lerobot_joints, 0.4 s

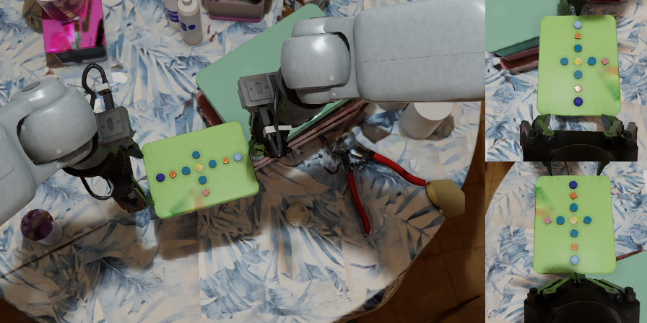R joints 68 65 -124 105 84 -20 -30, 433 -89 210, 1 26 -97, 100 -7 -1, 0. L joints -51 -57 101 -97 -56 32 43, 450 85 209, -2 -26 -96, -100 7 1, 80. Camera 153 25 1123, 29 -10 -95, -33 -94 0
{"right_j1.pos": 68.2, "right_j2.pos": 65.1, "right_j3.pos": -124.4, "right_j4.pos": 105.3, "right_j5.pos": 84.2, "right_j6.pos": -20.3, "right_j7.pos": -29.6, "right_grip.pos": 0, "left_j1.pos": -50.9, "left_j2.pos": -56.9, "left_j3.pos": 100.7, "left_j4.pos": -97.2, "left_j5.pos": -55.8, "left_j6.pos": 31.6, "left_j7.pos": 42.6, "left_grip.pos": 90}

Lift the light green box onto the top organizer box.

{"right_j1.pos": 67.2, "right_j2.pos": 62.8, "right_j3.pos": -128.3, "right_j4.pos": 96.8, "right_j5.pos": 76.0, "right_j6.pos": -12.5, "right_j7.pos": -39.0, "right_grip.pos": 0, "left_j1.pos": -49.9, "left_j2.pos": -65.5, "left_j3.pos": 100.2, "left_j4.pos": -91.3, "left_j5.pos": -65.3, "left_j6.pos": 34.0, "left_j7.pos": 37.5, "left_grip.pos": 90}
